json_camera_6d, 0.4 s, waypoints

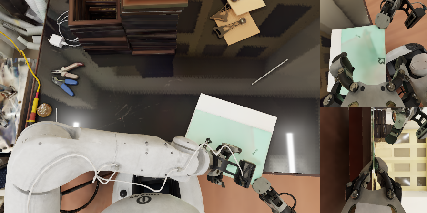R 350 273 729, -64 -75 14, 0 -19 -98, 3. L 236 202 679, 74 27 61, -32 95 -2, 119. Camera 775, 0 -19 -98
{"right": {"position": [0.350, 0.273, 0.729], "rotation": [-0.766, 0.630, -0.126, 0.005, -0.191, -0.982], "gripper": 0.003}, "left": {"position": [0.236, 0.202, 0.679], "rotation": [0.586, 0.178, -0.791, -0.321, 0.947, -0.025], "gripper": 0.119}}

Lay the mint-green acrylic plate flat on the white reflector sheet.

{"right": {"position": [0.350, 0.274, 0.730], "rotation": [-0.767, 0.629, -0.127, 0.006, -0.191, -0.982], "gripper": 0.000}, "left": {"position": [0.243, 0.205, 0.689], "rotation": [0.575, 0.181, -0.798, -0.323, 0.946, -0.018], "gripper": 0.120}}
